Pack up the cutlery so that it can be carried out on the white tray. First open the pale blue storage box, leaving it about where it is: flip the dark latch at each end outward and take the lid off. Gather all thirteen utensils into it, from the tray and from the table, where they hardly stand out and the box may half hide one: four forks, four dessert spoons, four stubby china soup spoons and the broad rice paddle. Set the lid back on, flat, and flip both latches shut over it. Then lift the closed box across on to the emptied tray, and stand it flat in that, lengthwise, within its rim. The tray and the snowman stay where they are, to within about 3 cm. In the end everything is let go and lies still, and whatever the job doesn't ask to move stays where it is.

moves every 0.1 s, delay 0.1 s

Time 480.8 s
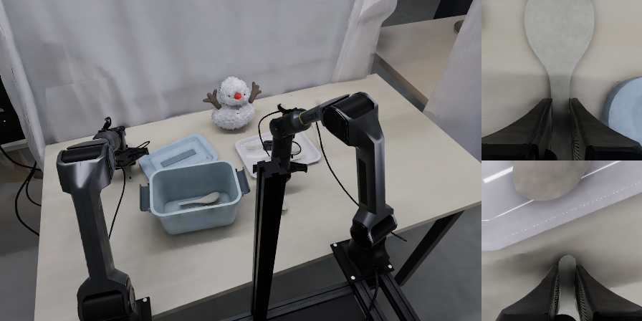C546 R528711420500599488600500502014 L402710445485589543593499536017

R499504499 L500504498
R499503499 L500504498
R500504499 L500503498
R500504499 L500503498
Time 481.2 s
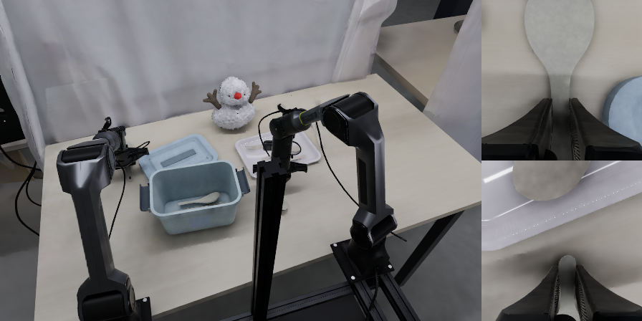C546 R528711420500599488600500502014 L402710445485589543594499535017

R499503499 L500503498
R499504499 L500503498
R500504499 L500503498
R500503499 L498489500
R499503499 L497475502
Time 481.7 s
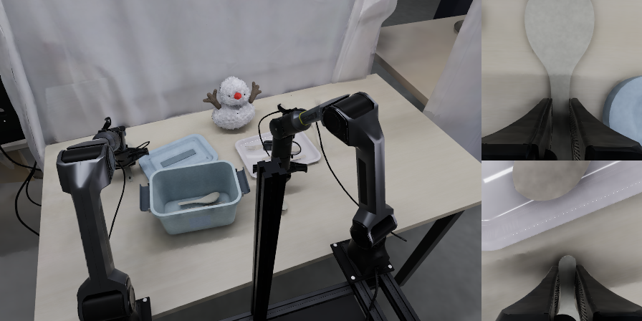C546 R528711420500599488600500502014 L401710445485589543594499534017

R499504499 L504461494499509499490
R500504499 L513448487500519500490
R500503499 L527436477502530500490
R499503499 L537431468502536500490
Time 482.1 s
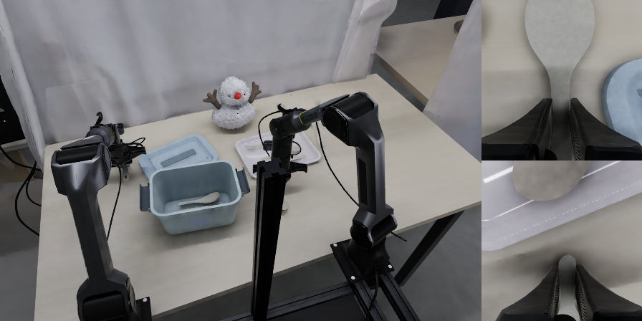C546 R528711420500599488600500502014 L402703441491591540597499523017

R500504499 L545434460502539500490
R500504499 L549438457502539500490
R499504499 L552442455503538500490
R499504499 L554445454503538500490
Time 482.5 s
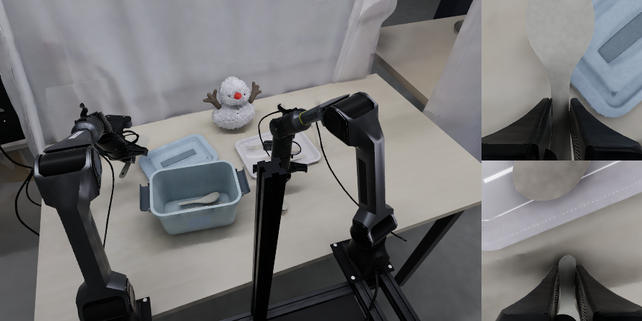C546 R528711420500599488600500502014 L414686428509592539598498482017

R500504499 L557448453503538500490
R500504499 L561451451503538499490
R500504499 L565457449502539499490
R499504499 L568463448501539500490
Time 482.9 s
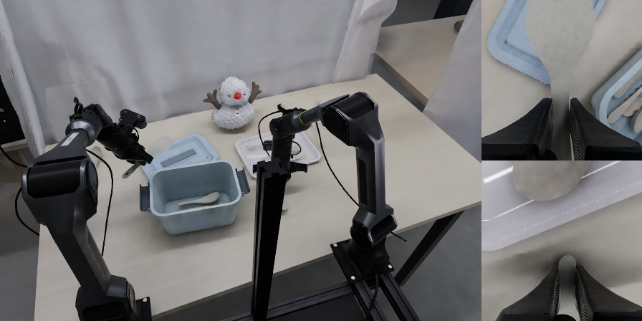C546 R528711420500599488600500502014 L430672414525591533583498444017

R499504499 L570481450499537503490
R500503499 L570496451498535505490
R500503499 L556525462496529509490
R499504499 L540546472495525514490
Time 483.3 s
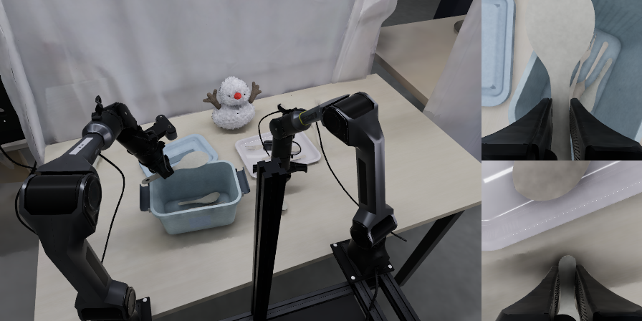C546 R528711420500599488600500502014 L452669399533593517554496416017

R499504499 L521556486495518516490
R500504499 L510558495496513517490
R500503499 L503544500499508514490
R500504499 L502531502500505511490
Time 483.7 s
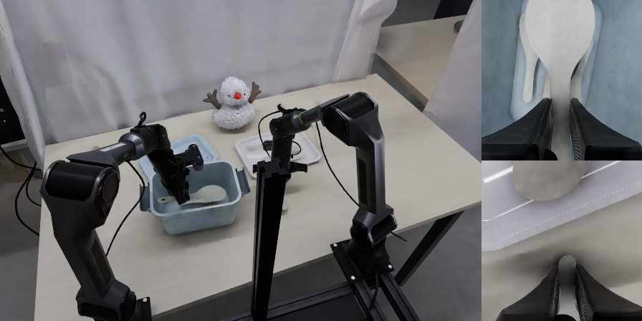C546 R528711420500599488600500502014 L460689394520598503534496406017

R500504499 L502516502501503507490
R499503499 L502508502502501504490
R500489501 L502501501502500502490
R500474502501498500490 L502497501
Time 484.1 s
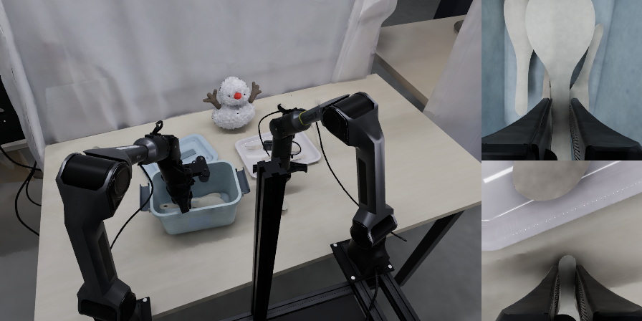C546 R528711420500599488600500502014 L459696394512599501531497405017

R504450496507488502490 L502496501502500501520
R507428491514479504490 L502496500502500501520
R494420481518471506490 L502496500502500501515
R480423471518468505490 L503496500
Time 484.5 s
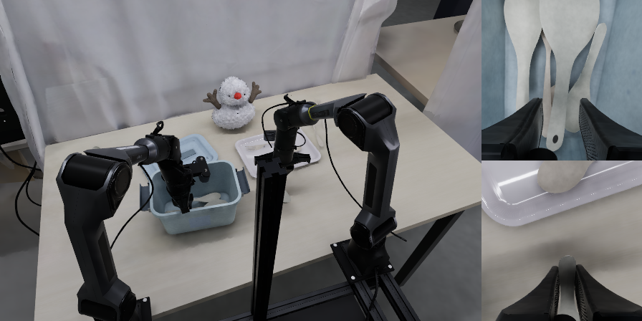C546 R528697420497600498599504513014 L459696394512599501531497405034

R464431468516468506490 L502478501502495498500
R456437468515470506490 L501459502503490496500
R447441472514471507490 L487442513504482494500
R443444474513471507490 L475434523505476493500
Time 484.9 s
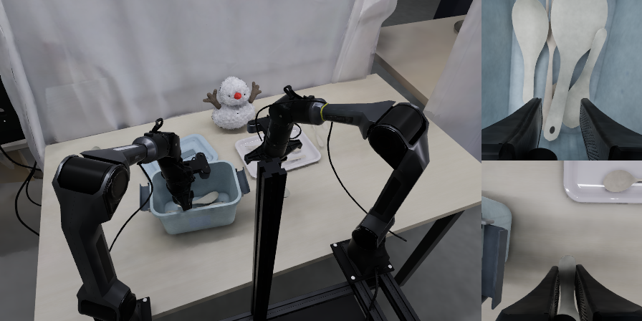C546 R516677410488599511589506546014 L459691395512599504536499407035

R438449476512471507490 L458443533506472492500
R435454477511470506490 L448454536506471492500
R429466480510469505490 L440470537506471493512
R426475483509467504490 L438481537506472493512
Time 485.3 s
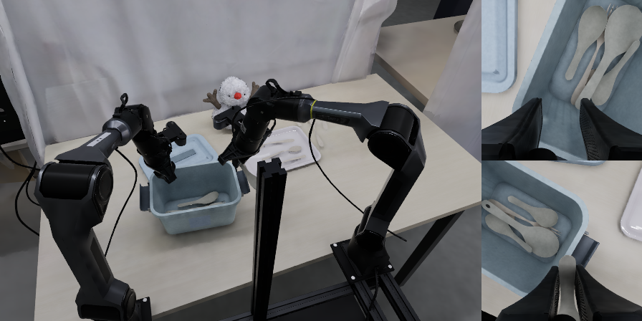C546 R494663403474595517569506572014 L445675405515598515562502422038

R428497489509466504490 L437494536505472494507
R431514493508466504490 L437502535505473494500
R447539497507466504490 L436507536506474495500
R459554501506467506490 L435510537507474495500
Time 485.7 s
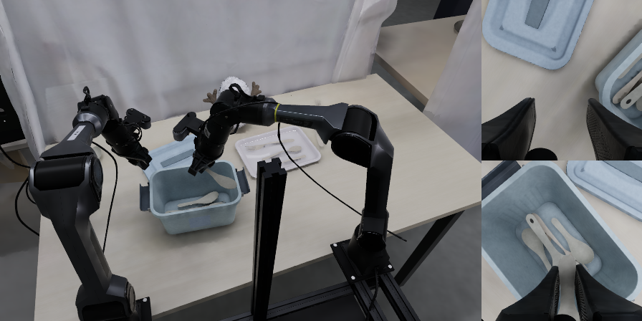C546 R471666400466593513538501593014 L424675416514596523583501444047

R475557503505472507490 L436513536508474496500
R487556505504477507490 L436516535508474496500
R493541504503484506490 L436519533508474497500
R495527503503488505490 L436521533509473497500
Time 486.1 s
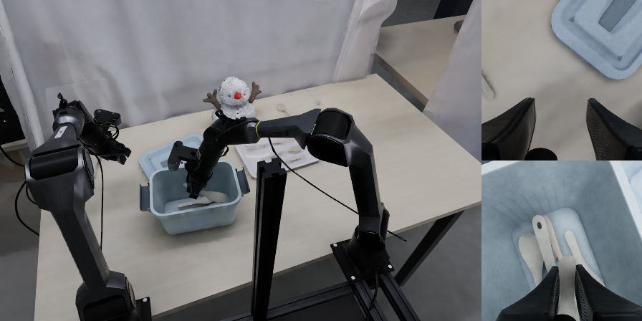C546 R464687400459591503508500600014 L403682426510594531595500470047

R495512502502493504490 L438522531509473497500
R496504502502495504490 L439523530509473498500
R497498502501497503490 L451522524509475499500
R498495502501498502490 L463522519508476499500
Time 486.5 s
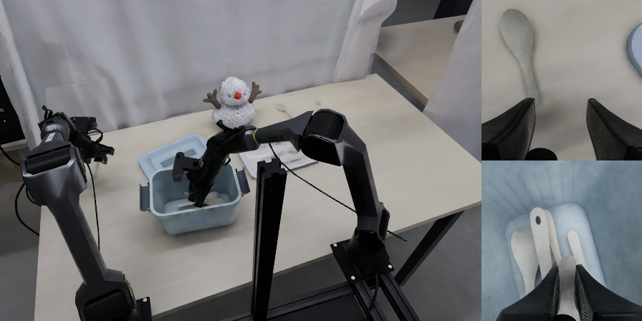C546 R463695400456590501500499600014 L384693434501592539600499498047

R498494501500499502520 L478511513507484500500
R499495501500499501520 L489501508505492500500
R499495501501499501515 L494495504503497501500
R499495501 L497494502
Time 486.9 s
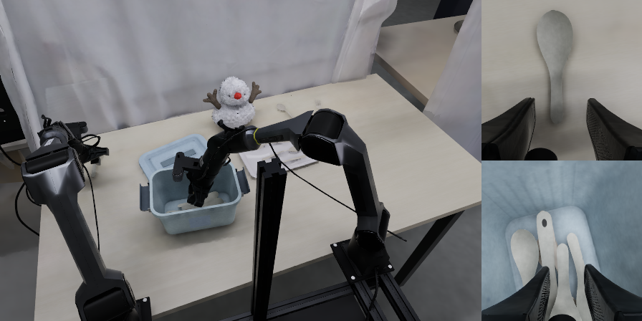C546 R463695400455589500499499600032 L377699437495590543599498515047

R499495501 L497495502
R499495501 L497495502
R499496501 L498495501
R499496501 L498495501
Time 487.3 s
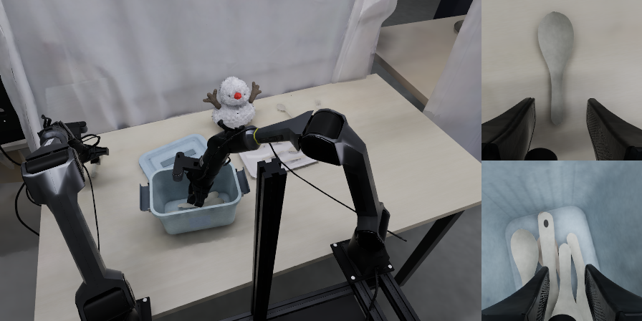C546 R463695400455589500499499600032 L377698437495590543599498516047

R499496500 L499496501
R503479502 L500496501
R508462504501499499500 L500496501
R525451512501498497500 L500497501
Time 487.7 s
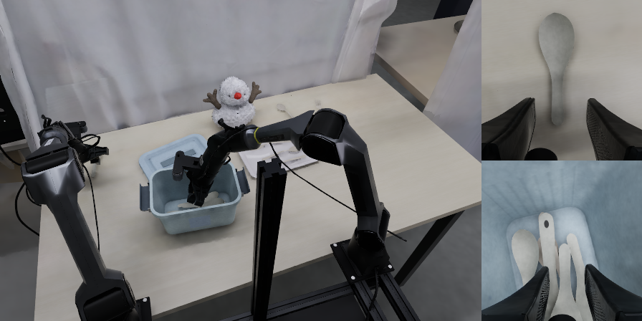C546 R463692401455589500498499600032 L377698437494590544599499516047

R541449520501498496500 L499498501
R555458527501497495500
R561466529502495494500
R565477530502494493492
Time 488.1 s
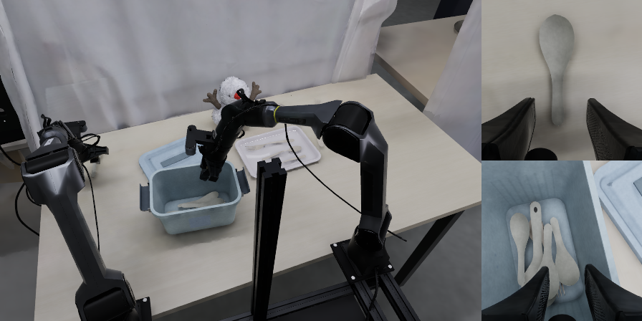C546 R475675409457590502496496600032 L377698437494590544599499516047

R568487529501493493492
R569498530500492492500
R568505530500492493500
R566513530499491493500
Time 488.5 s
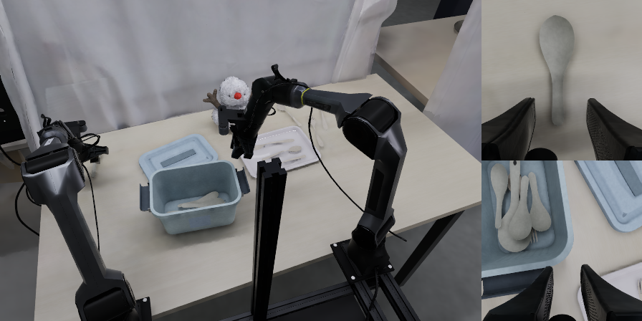C546 R497670421463593503489493599025 L376698438494590544599499516047

R564518530499490493500
R561525530499489493500
R558531530498488492500
R556540529497488491500
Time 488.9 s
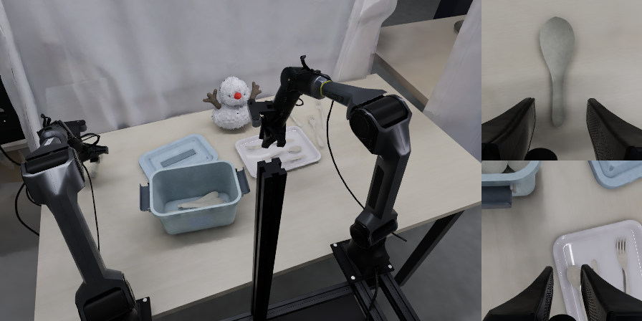C546 R517673434469595503480491597025 L376697438494589544599499516047

R555544529497487491500
R551545530497487491500
R548544531498487491500
R538541527499488492500
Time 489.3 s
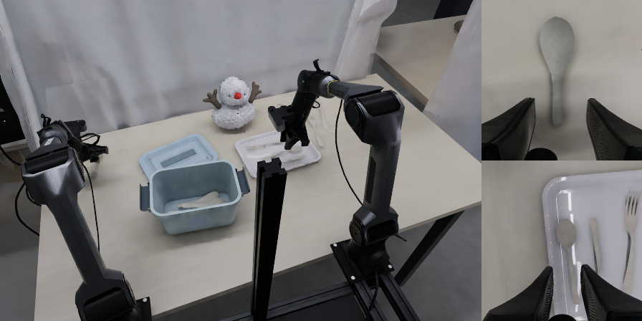C546 R535686445478598497466496594025 L376697438494589544599499516047

R530537522499489493500
R516525513500492496500
R507514506500496498500
R502506502
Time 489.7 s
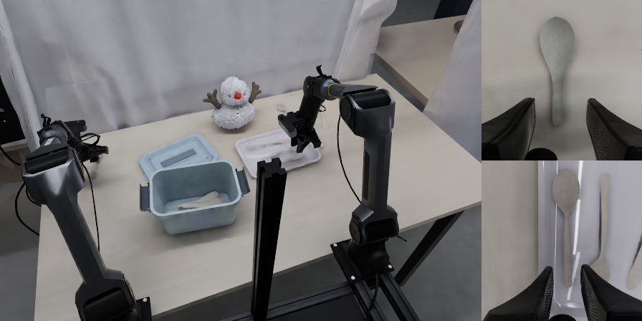C546 R544696451485599494456499590025 L376697438494589544599499516047

R500504500
R500504499
R500504499
R500504499
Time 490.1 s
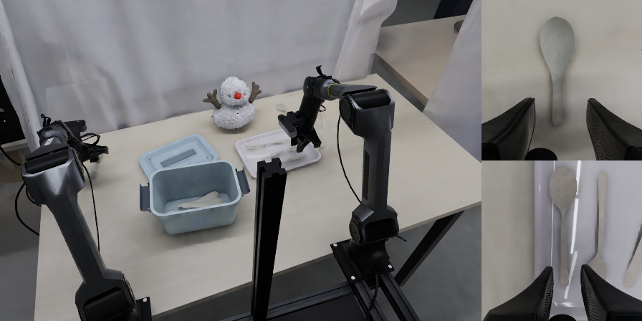C546 R544697452485599495455498589025 L376697438494589544599499516047

R500503499
hold
hold
hold
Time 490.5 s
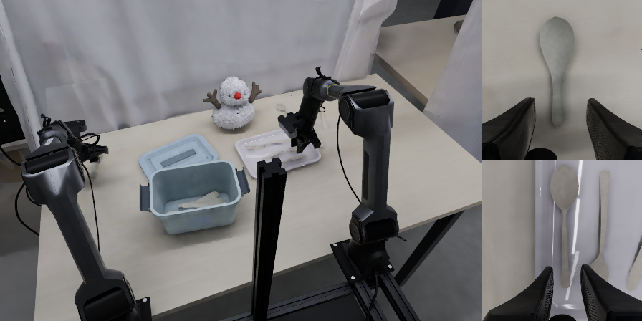C546 R544697451486599494455499590025 L376697438494589544599499516047

R500516499 L499515505500499500500
R501531499 L496531510500497500500
R500537499 L496537511
R499535499 L497536510
R498523498 L499524508
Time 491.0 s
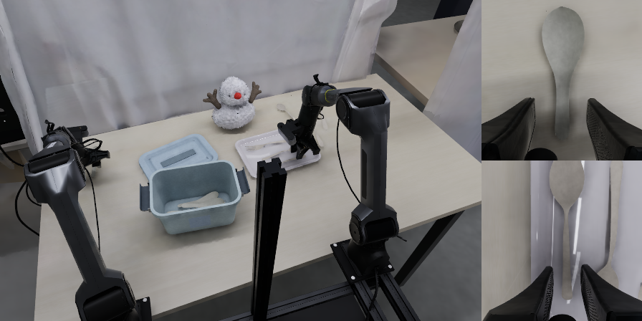C546 R545706452486599494455499589025 L375706439493590543598499518047

R498515497 L500514507
R497508497 L501506506
R497506497 L502503505
R497506496 L502503504
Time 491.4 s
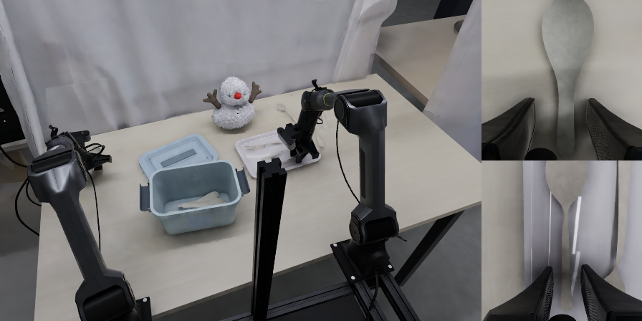C546 R545709452487599495455499589025 L374710440492590543598499519047

R497506496 L502503503
R497506496 L502503503
R497506496 L503503503
R497506496498500501475 L503503502500500499460
R497506496499500501475 L503503501500500499460
R498505496499500501489 L502503500500500499467
